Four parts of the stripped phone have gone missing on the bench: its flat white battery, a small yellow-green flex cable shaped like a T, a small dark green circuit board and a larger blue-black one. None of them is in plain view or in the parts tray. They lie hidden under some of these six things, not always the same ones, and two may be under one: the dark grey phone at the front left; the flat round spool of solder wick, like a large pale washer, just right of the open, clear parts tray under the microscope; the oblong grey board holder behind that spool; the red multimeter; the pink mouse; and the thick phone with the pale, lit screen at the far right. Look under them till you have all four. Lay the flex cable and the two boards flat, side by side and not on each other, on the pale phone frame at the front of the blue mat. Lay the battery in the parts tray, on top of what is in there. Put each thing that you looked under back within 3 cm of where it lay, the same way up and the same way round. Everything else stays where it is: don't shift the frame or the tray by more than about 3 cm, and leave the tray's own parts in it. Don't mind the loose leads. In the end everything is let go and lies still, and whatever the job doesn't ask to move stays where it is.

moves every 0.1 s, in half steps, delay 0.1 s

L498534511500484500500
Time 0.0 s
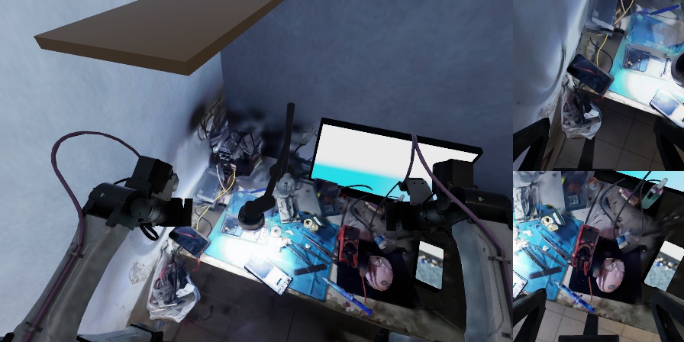C546 R595643341500589546600502496090 L441641345500587550600499501090

L495568524500470500500
L492608539498448501500
L488622554504432502500
L488630567508422501500
L485634574510416500500
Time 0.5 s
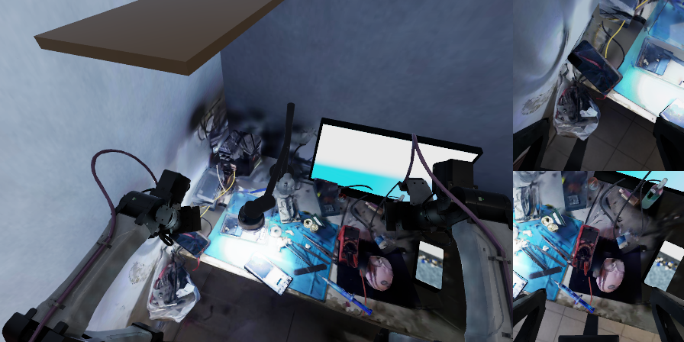C546 R595643341500589546600502496090 L441661348489590542598502522090

L484632575512414499500
L484630575514414499500
L486634568513416500500
L484636562513420500500
L485614546511436502500
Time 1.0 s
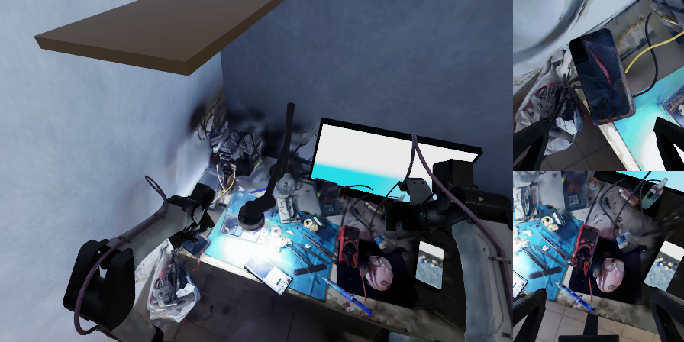C546 R595643341500589546600502496090 L440692360470591530576504565090

L485590534511450502500
L486544521512468503500
L486516511508480504500
L484502502505488506500
L482500496500492507500
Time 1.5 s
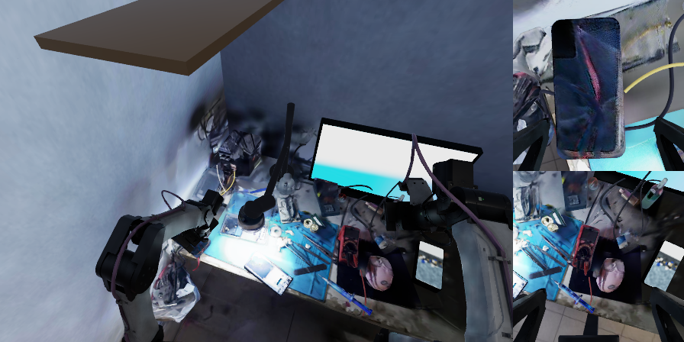C546 R595643341500589546600502496090 L441706366466590527560498580090

L481502494499492508500
L481502492496494508500
L483502490496496508500
L486504491495498506500
L490504490495498504500
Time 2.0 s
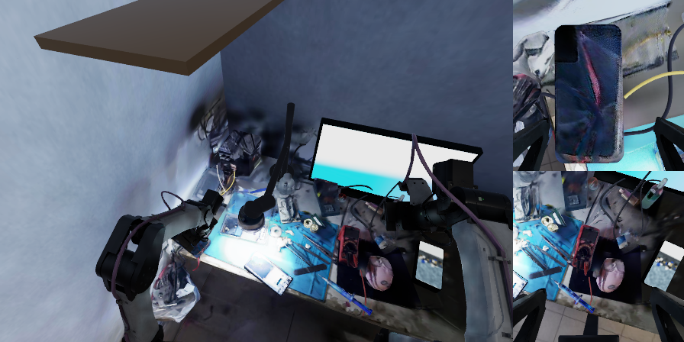C546 R595643341500589546600502496090 L440706366464589528557498582090

L494504492
L498502494
hold
hold
hold
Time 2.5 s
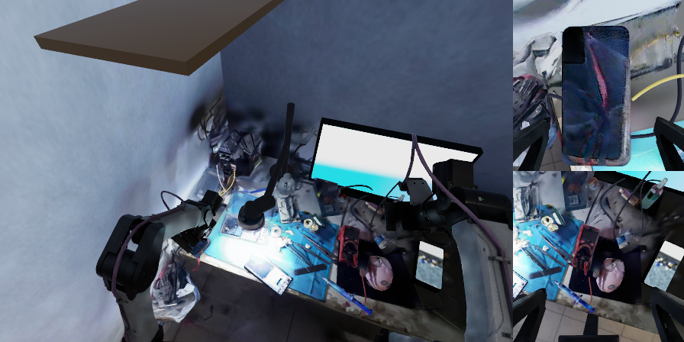C546 R595643341500589546600502496090 L439706365462589526557500582090

hold
L488510504
L476518508
L476526511
L487526512
L501524514503506498500
L507520512504508499500
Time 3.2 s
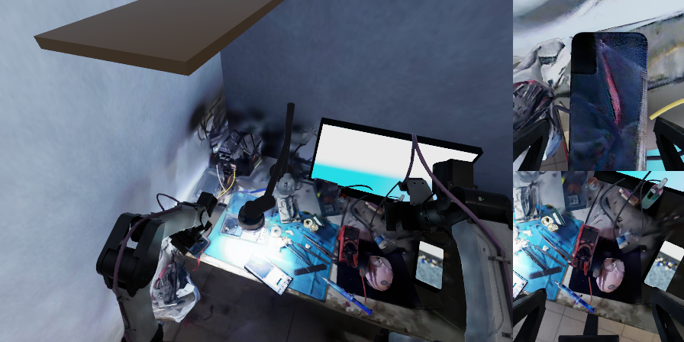C546 R595643341500589546600502496090 L434710365461589523555502584090

L507514512503506498500
L507506512503504498500
L507500512505504496500
L507498512505504496500
L507498512505504496500
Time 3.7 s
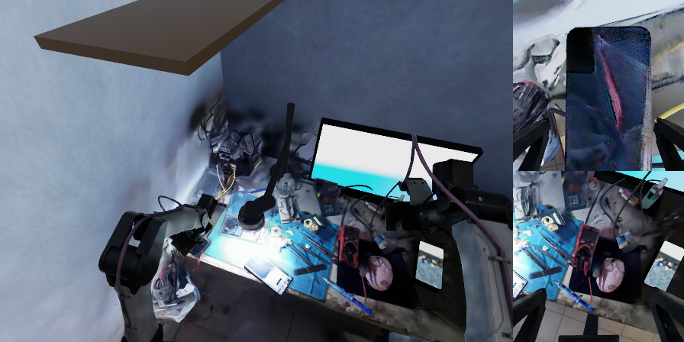C546 R595643341500589546600502496090 L434713365461589523556503583090

L507498510503504498500
L506498508
L504500505
L504500502
hold
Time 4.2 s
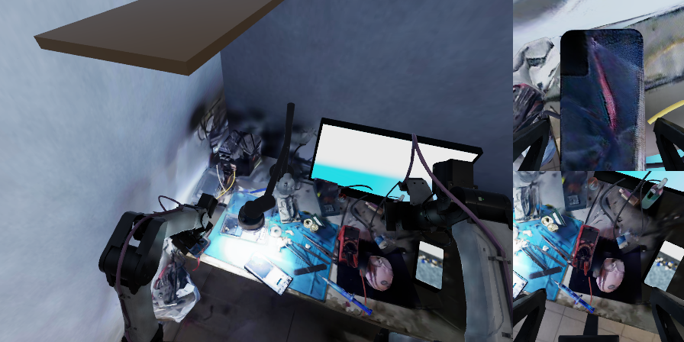C546 R595643341500589546600502496090 L434712366462589525557501582090

hold
hold
hold
L500506500
L500514500
L500522500
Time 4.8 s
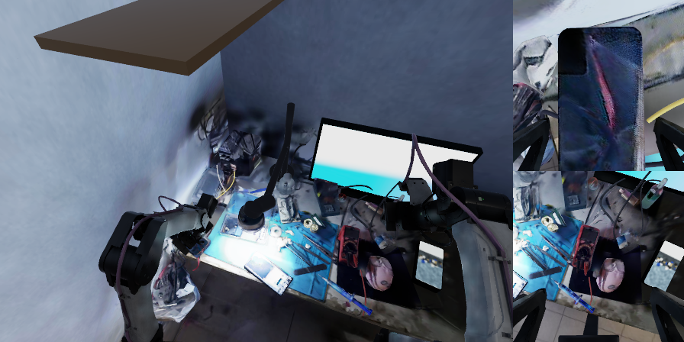C546 R595643341500589546600502496090 L435713366462589526557501582090

L500528500
L500524500
L501514502
L500506503
L500504503
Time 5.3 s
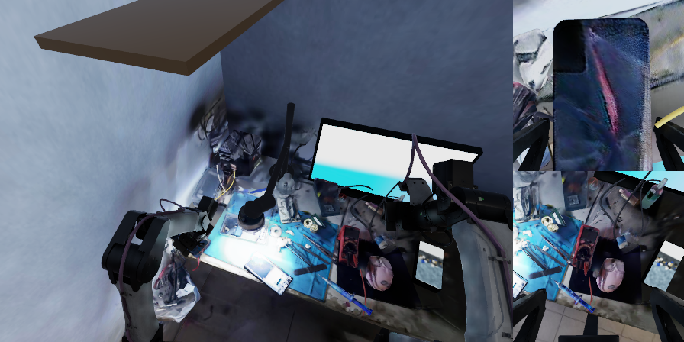C546 R595643341500589546600502496090 L435716366463589526557501582090

L500504500
L500504500
L500504500
L500504500
hold
hold
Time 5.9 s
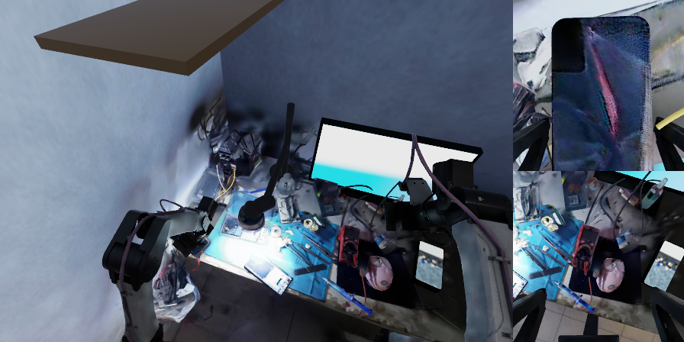C546 R595643341500589546600502496090 L435716366462589525557501582090

hold
hold
L500500503503500500470
L500502503503500500470
L501502502502500499481
L500502500500500500481
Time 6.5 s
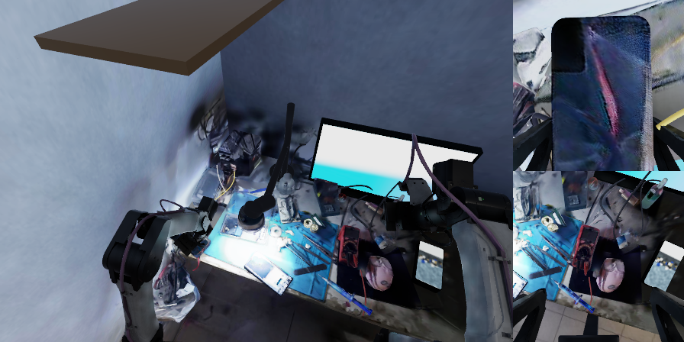C546 R595643341500589546600502496090 L435716366462589525557501582080

L499502498500500500481
hold
L505464496
L511428494
L529406488500524500490
L541388484504548499490
L566408475507576500490
L580442463506594501490
L589480458501604502490
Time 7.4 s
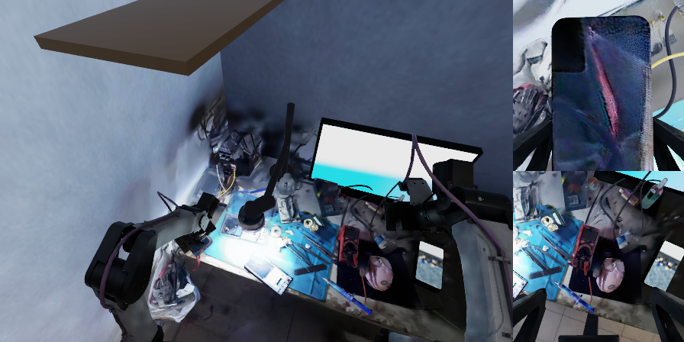C546 R595643341500589546600502496090 L441705362470590533574501567080

L596492468503606500490
L601488481509608496490
L607480489514608492490
L596476498516594491490
L585472504517578490490
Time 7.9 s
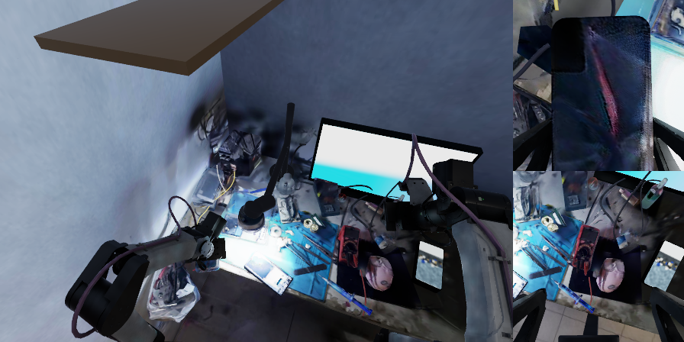C546 R595643341500589546600502496090 L455709350493592537600504509080

L560468513517552490490
L542466519517530490490
L530464523517516490490
L527464522516510491490
L523464520516506491490
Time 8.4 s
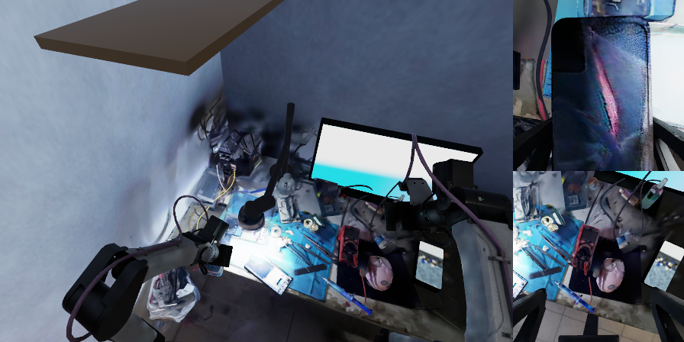C546 R595643341500589546600502496090 L462710349504592538599503483080

L523466520516506491490
L520468520514504492490
L514478515510502493490
L508490507
L504496505
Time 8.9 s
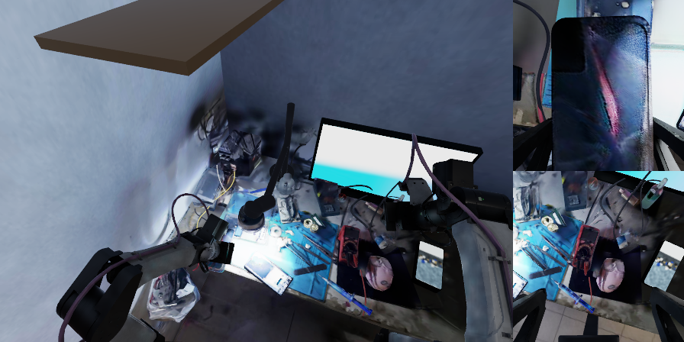C546 R595643341500589546600502496090 L464706351508590543598501481080

L502498503
hold
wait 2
L498498504500520500490
L498498507500540500490
L497498510500568500490
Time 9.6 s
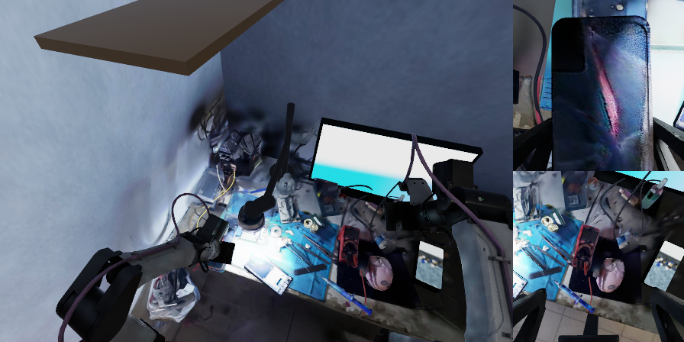C546 R595643341500589546600502496090 L465706351511590543597500476080

L494500512500586500490
L498500507500602500490
L506500505502612499490
L512502503499618498490
L510510497496620498490
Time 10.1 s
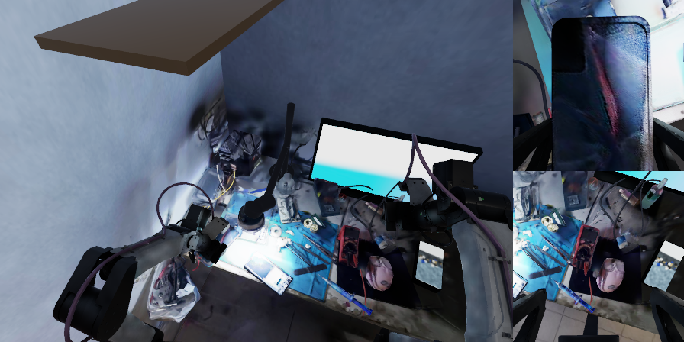C546 R595643341500589546600502496090 L462704356529589535575502433080

L508514487493618498490
L506516478490614497490
L507518470489602496490
L506520465486590495490
L504524459484576495490
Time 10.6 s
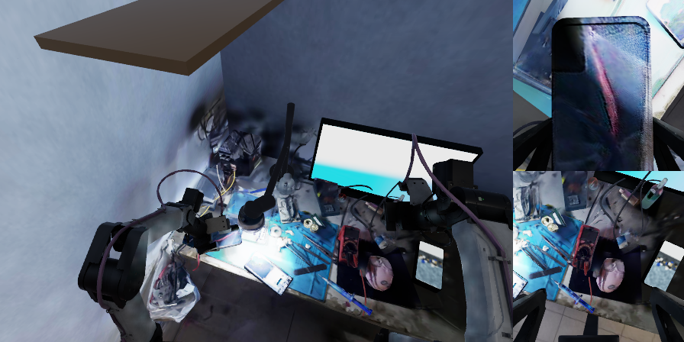C546 R595643341500589546600502496090 L462705361541590514519506402080

L502526459482564493490
L502534459481548492490
L502540459478534491490
L503544460478520491490
L502542463480512490490
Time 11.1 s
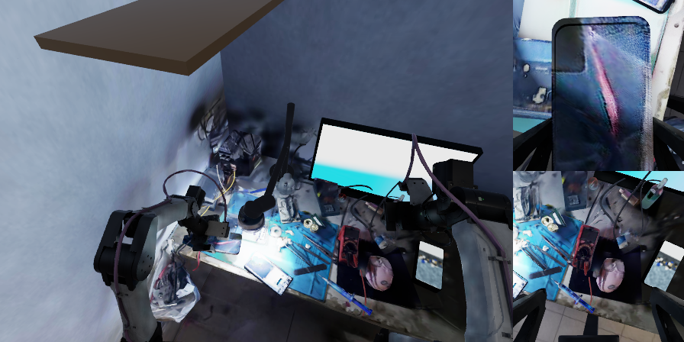C546 R595643341500589546600502496090 L462709361541591500485506401080

L503528468483506490490
L504520469483502490490
L505518466480500490490
L504518462478500491490
L504518462478498491490
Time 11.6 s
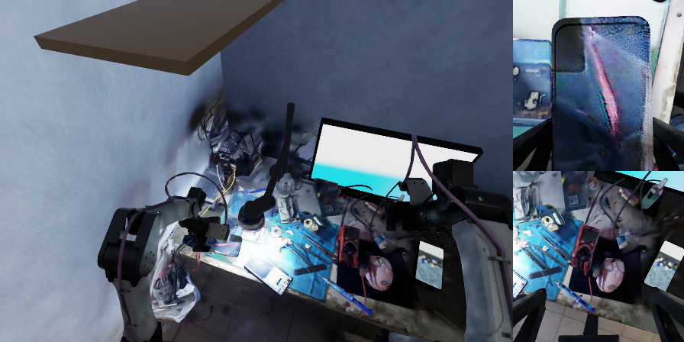C546 R595643341500589546600502496090 L462712361541591499481507402080

L504518462478498491490
L502516463480498493490
L502510469484498495490
L502504479489500496490
L502500489493500498490
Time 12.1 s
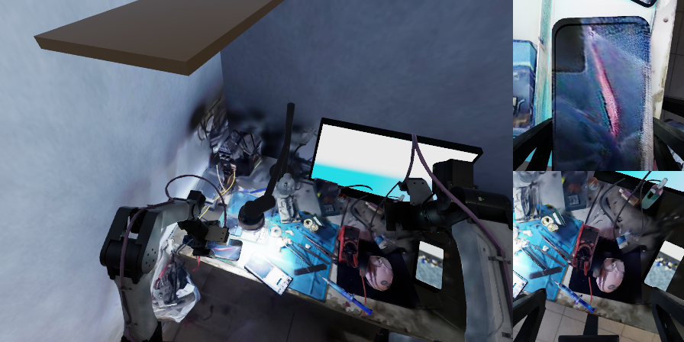C546 R595643341500589546600502496090 L462714358544589493482501402080

L499500496
hold
hold
L500498503
L501498504
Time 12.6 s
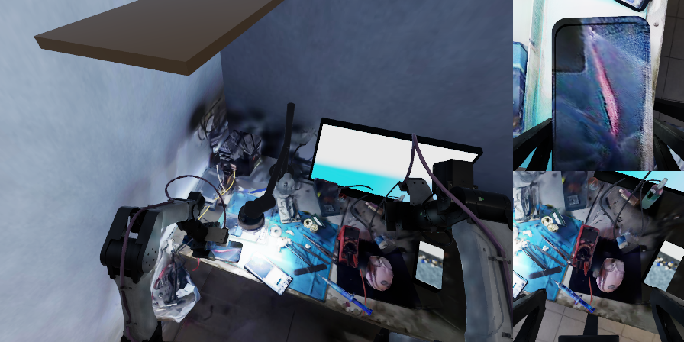C546 R595643341500589546600502496090 L463714356545589490482498402080

L501498504
L501498504
L501498504
L501498504
L500498503
L500504503
L498512501
L497516500
L498518501
L498516501503500500514
L499514498503500500511
L498512497503500500510
L496512495
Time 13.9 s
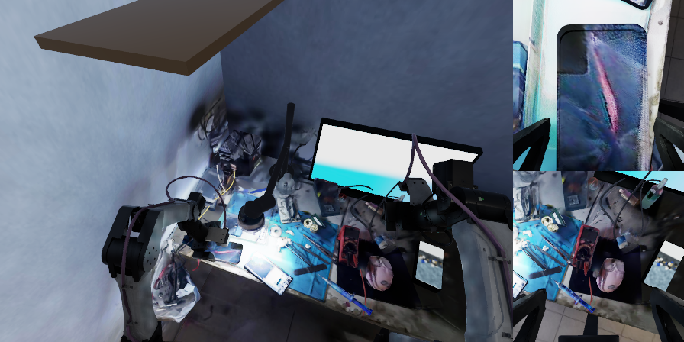C546 R595643341500589546600502496090 L463715357545589491482499402089

L495512494
L495512494
L495510496
L496506501
L497504502
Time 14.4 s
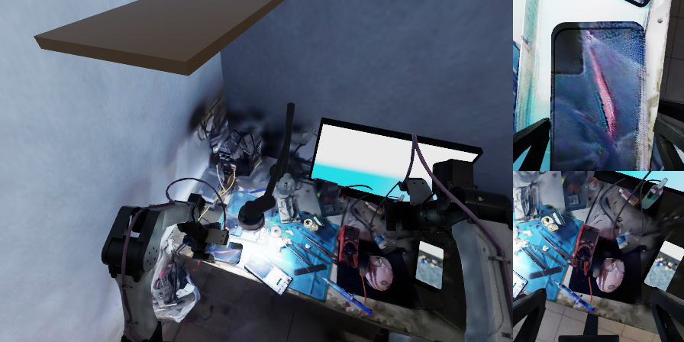C546 R595643341500589546600502496090 L463716356546588491482499402089

L496504501
L496502498
L496502498
L497502500
hold
hold
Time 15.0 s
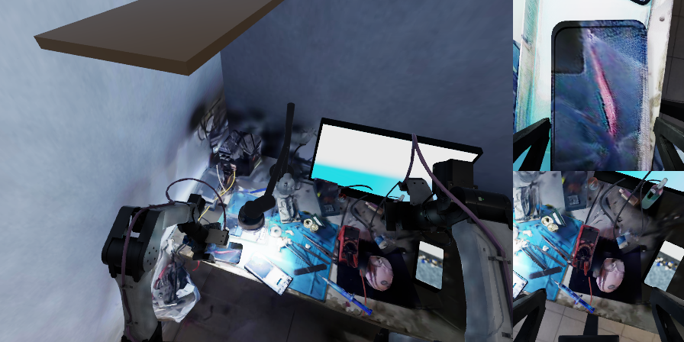C546 R595643341500589546600502496090 L463717356545589491482499402089

hold
hold
hold
L500464500
L500428500
L494410505500468500500
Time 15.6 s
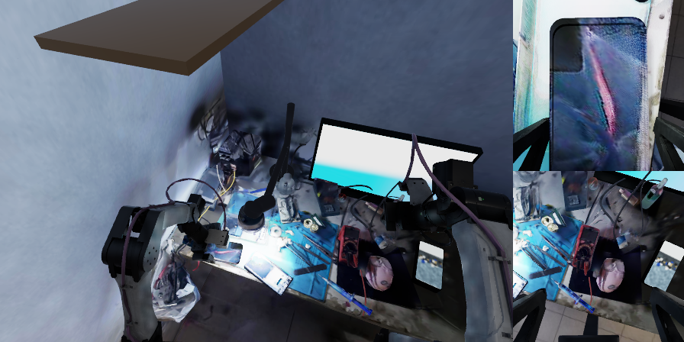C546 R595643341500589546600502496090 L462716356545589490482498402089

L487402512503440500500
L480428513500414500500
L475462514496400498500
L476486521496394498500
L476490531500390497500
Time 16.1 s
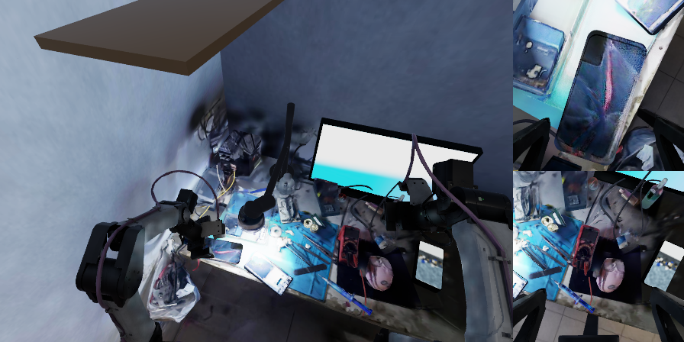C546 R595643341500589546600502496090 L459704355544590507520498402089

L474486542506388498500
L476484548510386500500
L477484550512386499496
L479486546512386499500
L474488545514386499492
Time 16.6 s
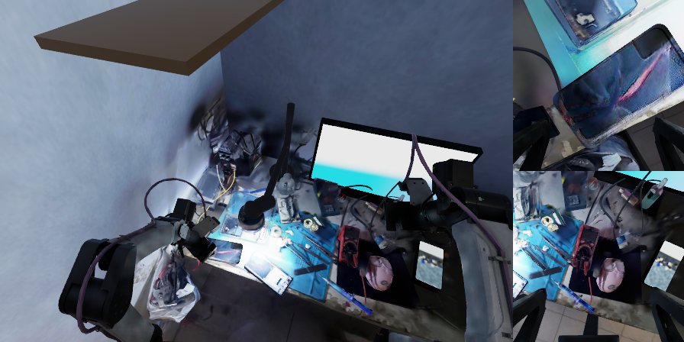C546 R595643341500589546600502496090 L453706356528592528576497435087

L471488544514384499494
L470486543516384501491
L468486541516384501493
L466490538516384501490
L465494536514382502493
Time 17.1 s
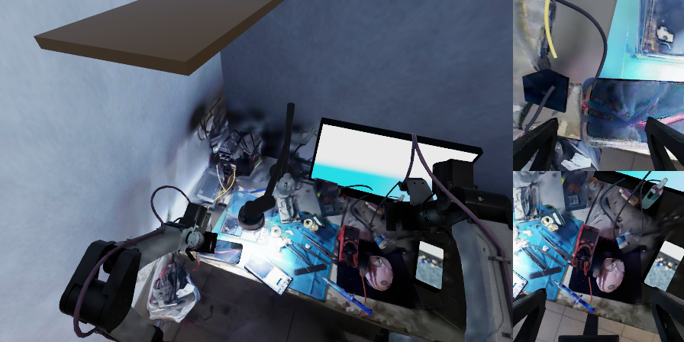C546 R595643341500589546600502496090 L449708359502592540600500494073

L462494533512382503491
L463494528512384503494
L463494520511384504494
L462498513509386506500
L468496507508402507500
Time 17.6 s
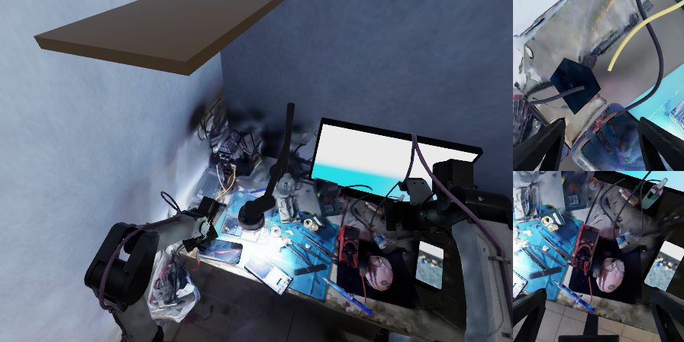C546 R595643341500589546600502496090 L444709364476591534581500558062

L470496500506420508500
L477494492503448508500
L482492493503468508500
L486492495503484508500
L490492500503490508500
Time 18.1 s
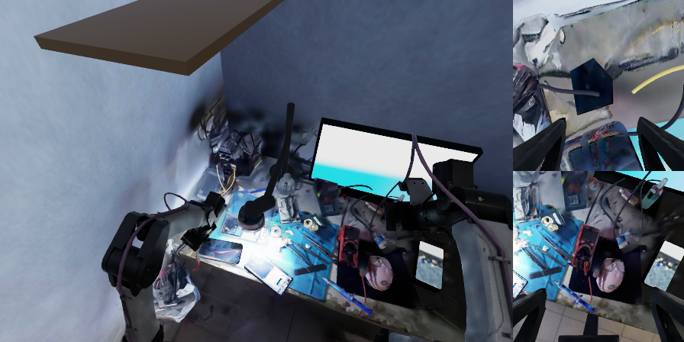C546 R595643341500589546600502496090 L441710364465591523554499584061

L492492503503494508500
L492490503502496509500
L494492505502498509500
L496496505
hold
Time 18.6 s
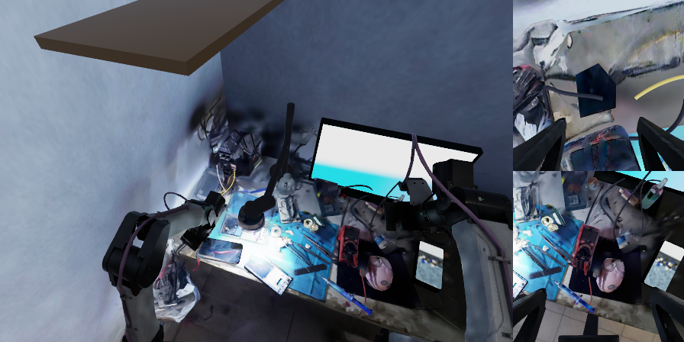C546 R595643341500589546600502496090 L440709365461589523550500586061

hold
hold
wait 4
L485510506
L468520514
L466528515
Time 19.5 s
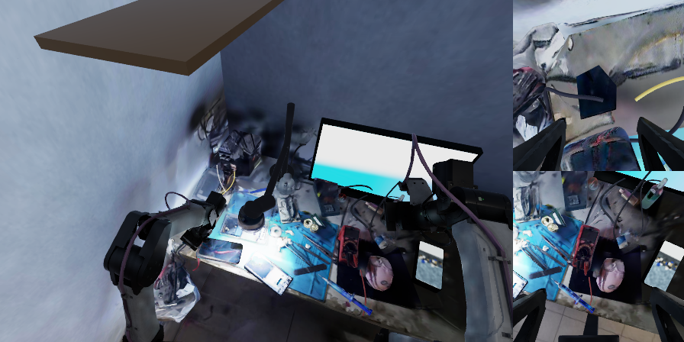C546 R595643341500589546600502496090 L439709365460589523551501586061

L467536512
L479538506
L488536501
L493526500
L493516500
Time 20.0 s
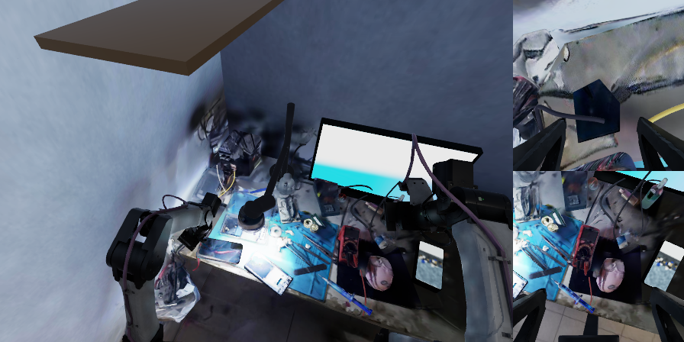C546 R595643341500589546600502496090 L436714367459589522551501586061

L493510500
L493510498
L492510496
L492510496
L492508496
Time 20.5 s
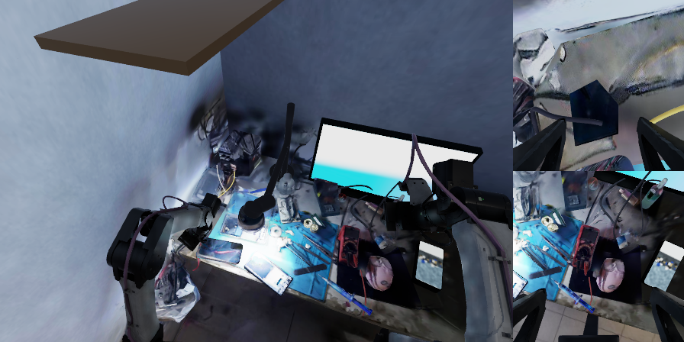C546 R595643341500589546600502496090 L436715367460588523551501586061

L496506498
hold
L504502499
L503502498
hold
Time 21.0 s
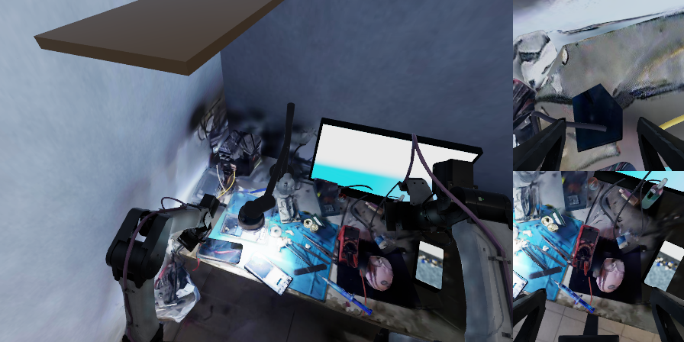C546 R595643341500589546600502496090 L435715367460589523551501586061

hold
hold
L502506499
L500514497
L500522497
L502526499
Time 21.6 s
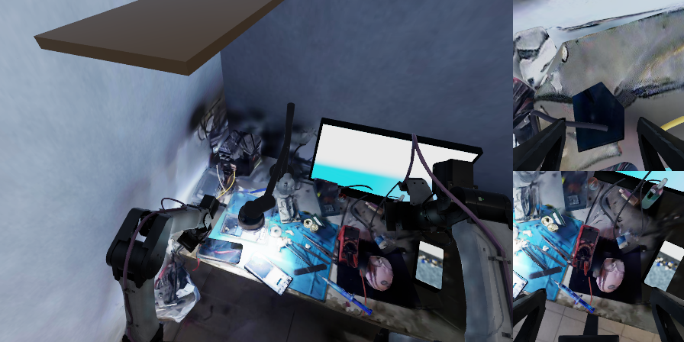C546 R595643341500589546600502496090 L435717367460589523551501586061

L501518502
L502510503
L502510499
L500508497
L500508497
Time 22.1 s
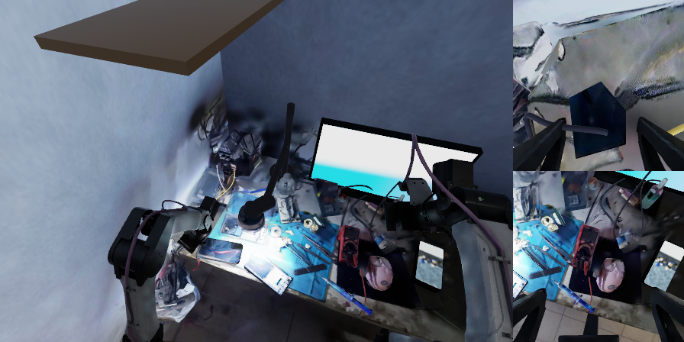C546 R595643341500589546600502496090 L435718367460589524551500586061

L500508497
L500508497
L500508497
L500508497
L500508497
L499508496
L499508496
L499508496
L499508496497498500464
L499506496497498500464
L501506494499498498480
L502506496499498498481
L501506494499498498481
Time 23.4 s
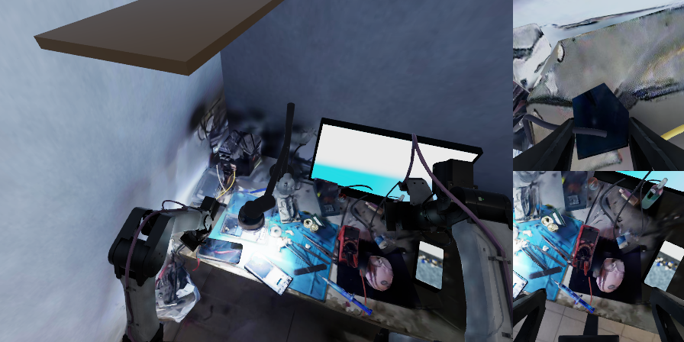C546 R595643341500589546600502496090 L435718367460588524551500586045

L501506494
L501506494
L501506494
L501506494
L501506494
L501506494
L501506494
L501506494
L501506494
L501506494
L502468493
L504432492
L521386474498504497490
L537340462500510497490
L569338436506518498490
L593364407506526498490
L603424377501530502490
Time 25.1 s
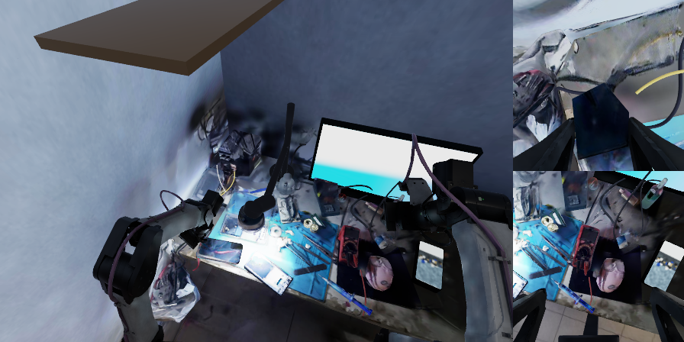C546 R595643341500589546600502496090 L442702361463589526557499582045

L597468362498528504490
L593494367498526504490
L597500382504524502490
L609500403509522498490
L618500414509522496490
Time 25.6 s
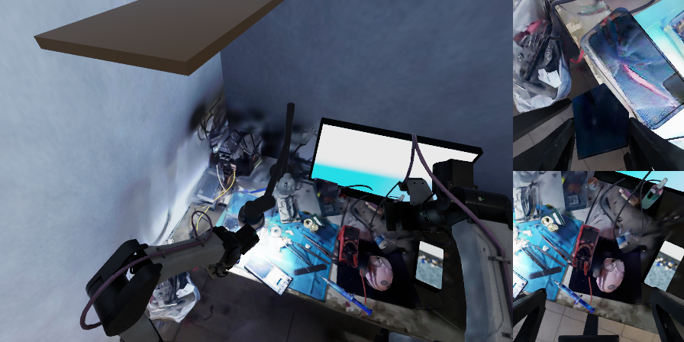C546 R595643341500589546600502496090 L466701335470590532577504564045

L630508440508522497490
L645508463508522497490
L656504498508522494490
L659502515508524494490
L629496525506520495490
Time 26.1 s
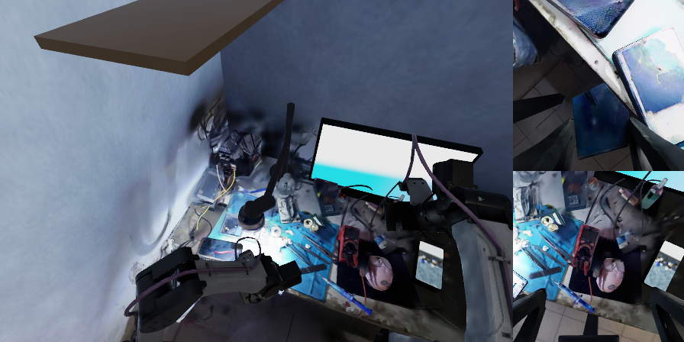C546 R595643341500589546600502496090 L495709324477589538588503547045

L602490526505520496490
L554478519504514499490
L528470511504510499490
L511468504504506499490
L508468504504504499490
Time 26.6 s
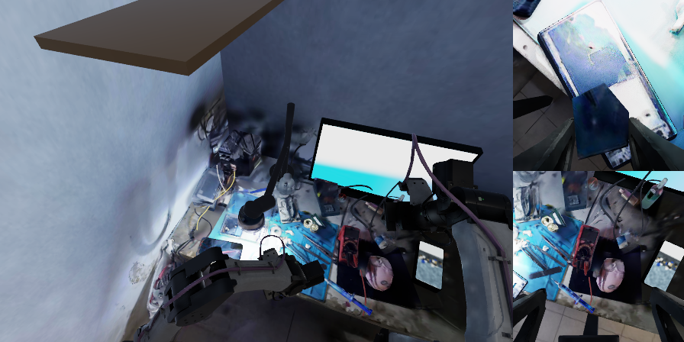C546 R595643341500589546600502496090 L510712327481590540592502540045

L508468504504504499490
L508468504504504499490
L507470502504502499490
L504474502
L500478503
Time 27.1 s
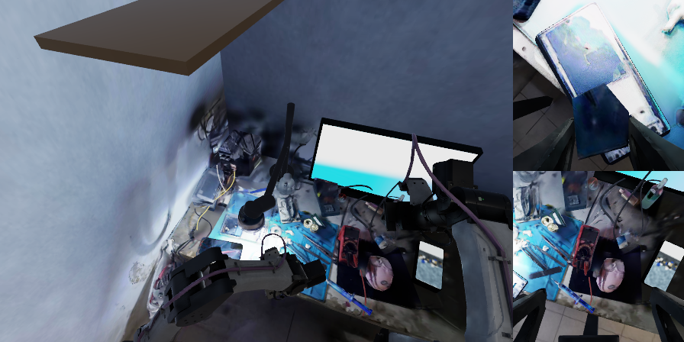C546 R595643341500589546600502496090 L511711327482590540592502538045

L498484504
L501486504
L502488503
L501494502
hold
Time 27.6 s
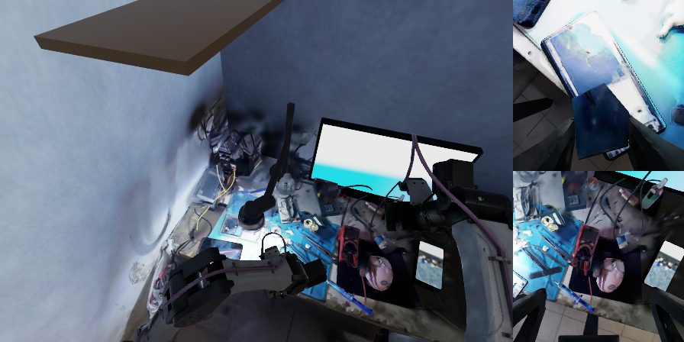C546 R595643341500589546600502496090 L511709328481589542593502538045

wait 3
L494510522
L490518543
L489528548
L488540547
L492548529
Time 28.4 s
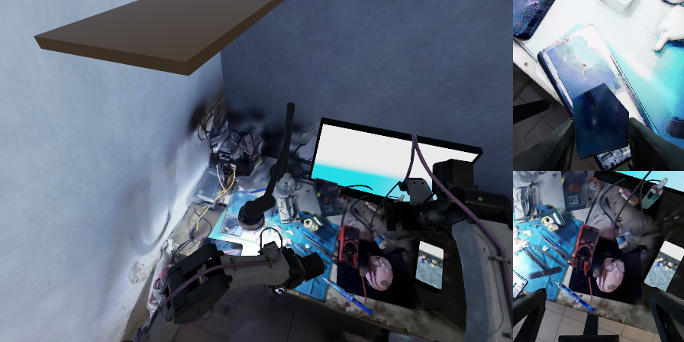C546 R595643341500589546600502496090 L510709332483589542592500539045

L494554512
L495550504
L491546502498500507490
L490542500498498507490
L488538501498498507490
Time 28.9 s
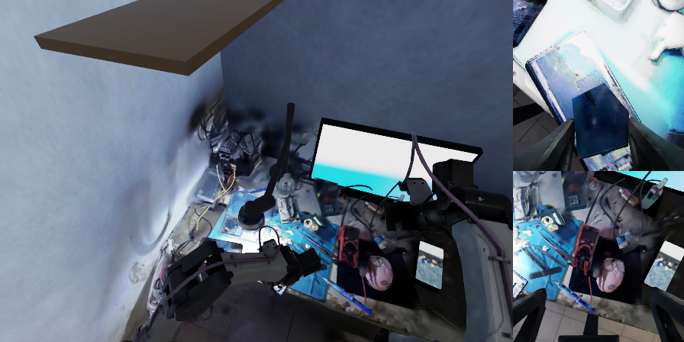C546 R595643341500589546600502496090 L511711335485589543592497538045

L488538501498500507490
L488538501496500505490
L489532498496500505490
L493520500
L500506503
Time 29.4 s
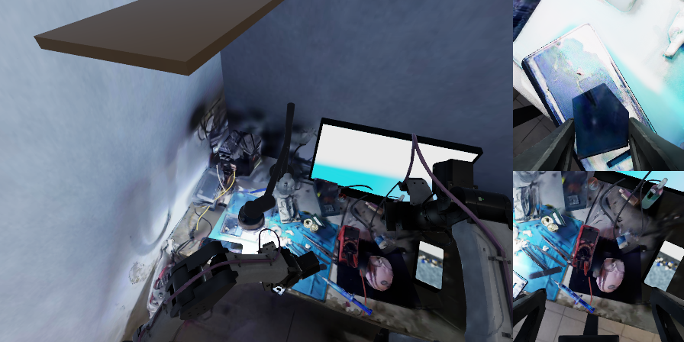C546 R595643341500589546600502496090 L509715335482589542592500538045

hold
hold
hold
hold
L499498498500500500514
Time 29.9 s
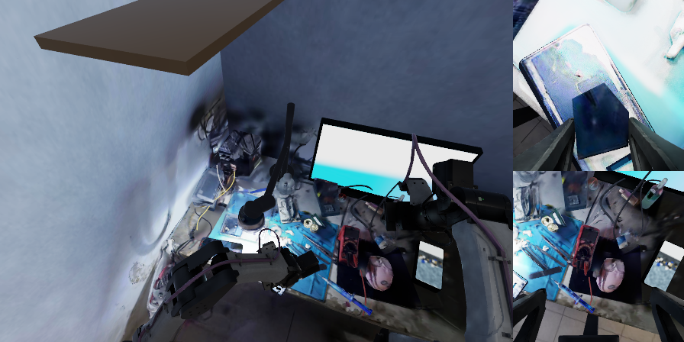C546 R595643341500589546600502496090 L509715335482589542592500538045

L499498498500500500510
L499498498500500500507
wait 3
L497466500
L496436498500504500500
L470420497500530500500
